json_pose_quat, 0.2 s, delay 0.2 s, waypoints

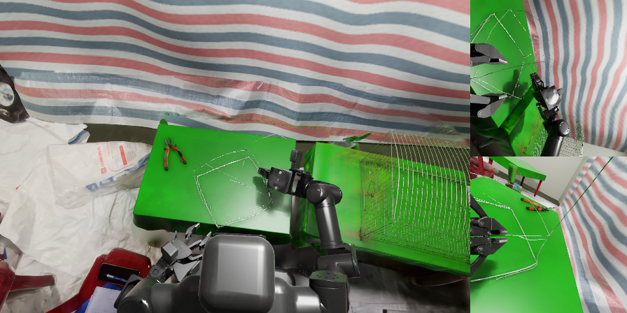R 530 -109 105, 47 74 -48, 28 -64 -71, 4. L 239 117 233, 76 -62 -22, -62 -78 5, 45. Camera 15 4 1340, 43 0 -90, 2 -100 1
{"right": {"position": [0.530, -0.109, 0.105], "rotation": [0.424, -0.859, -0.025, -0.285], "gripper": 0.004}, "left": {"position": [0.239, 0.117, 0.233], "rotation": [0.225, 0.742, -0.244, 0.582], "gripper": 0.045}}

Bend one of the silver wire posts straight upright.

{"right": {"position": [0.530, -0.108, 0.106], "rotation": [0.421, -0.862, -0.025, -0.283], "gripper": 0.000}, "left": {"position": [0.247, 0.121, 0.233], "rotation": [0.235, 0.755, -0.228, 0.568]}}
